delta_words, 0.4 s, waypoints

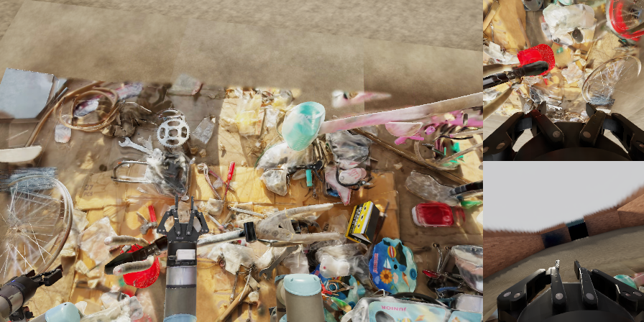R -158 782 196, -3 -1 100, 96 29 3, 36. L -656 1047 22, -5 89 45, -99 2 -16, 87. Camera 1615, 0 93 37, 100 0 0

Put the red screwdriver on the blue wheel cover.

R left 9 down 48 near 12 tipnear 5 ccw 8 tipright 2 open 1 L right 0 open 1
